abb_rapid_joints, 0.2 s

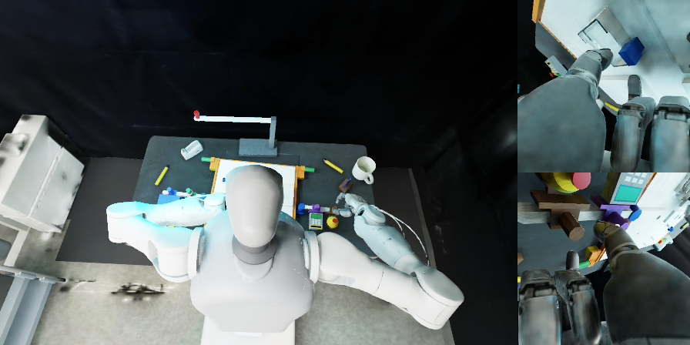R joints 94 -113 -30 125 -86 -3 -11, 288 -352 119, 10 38 -92, -90 43 8, 36, tips -49 -74 200, -45 -120 200, -24 -78 97, -3 -79 92, 16 -86 81. L joints 58 -56 -3 122 -94 -5 -30, 283 26 77, -19 -46 -87, 98 -12 -15, 32, tips -46 78 195, -44 118 195, -24 80 99, -4 81 93, 14 86 82. Camera -173 -13 1281, 47 1 -88, 2 -100 1
T_ROB_R: MoveAbsJ [94.2,-112.8,-30.3,124.9,-86.2,-2.6,-10.9], vmax, fine, tool0;
T_ROB_R: g_MoveTo 36.1;
T_ROB_R: Set_thumb [-48.9,-74.2,199.7];
T_ROB_R: Set_index [-45.5,-120.0,200.2];
T_ROB_R: Set_middle [-24.4,-78.2,97.2];
T_ROB_R: Set_ring [-3.2,-79.0,91.8];
T_ROB_R: Set_little [15.8,-85.6,81.4];
T_ROB_L: MoveAbsJ [57.9,-56.0,-3.2,121.7,-93.5,-4.9,-30.2], vmax, fine, tool0;
T_ROB_L: g_MoveTo 32.0;
T_ROB_L: Set_thumb [-46.4,77.5,194.7];
T_ROB_L: Set_index [-44.5,118.5,194.9];
T_ROB_L: Set_middle [-23.9,80.0,98.7];
T_ROB_L: Set_ring [-4.3,80.9,92.9];
T_ROB_L: Set_little [14.5,86.0,82.5];

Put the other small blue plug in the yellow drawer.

T_ROB_R: g_MoveTo 38.2;
T_ROB_R: Set_thumb [-48.9,-74.3,199.7];
T_ROB_R: Set_index [-45.3,-119.5,200.1];
T_ROB_R: Set_middle [-24.4,-78.2,97.3];
T_ROB_L: MoveAbsJ [57.1,-54.5,-3.8,119.1,-93.6,-5.3,-28.9], vmax, fine, tool0;
T_ROB_L: g_MoveTo 27.5;
T_ROB_L: Set_thumb [-45.7,79.0,194.2];
T_ROB_L: Set_index [-44.2,117.7,194.7];
